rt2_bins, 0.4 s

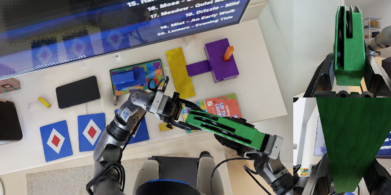R 200 -102 246, 24 74 63, 93 -35 5, 35. L 219 -56 224, -35 -87 36, -93 35 -6, 34. Camera 156 -6 850, 18 12 -98, 3 -99 -12

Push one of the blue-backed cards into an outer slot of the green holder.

0 128 129 128 127 128 130 255 128 127 127 129 129 128 87
